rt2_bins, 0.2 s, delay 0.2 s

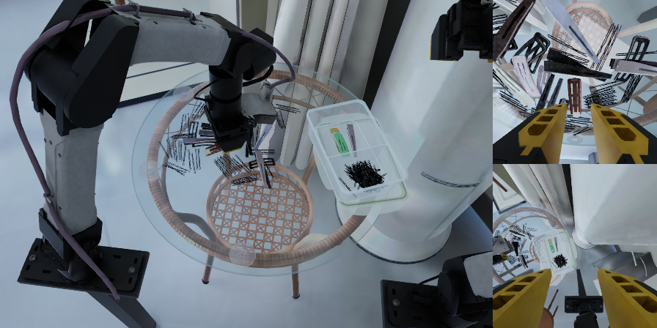R 275 -255 309, 46 -2 -89, 2 -100 3, 60. L 283 101 40, -3 3 -100, -88 -47 1, 32. Camera -199 1 695, 54 7 -84, 12 -99 0

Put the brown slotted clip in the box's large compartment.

0 128 128 128 128 128 128 92 128 128 123 128 127 129 170
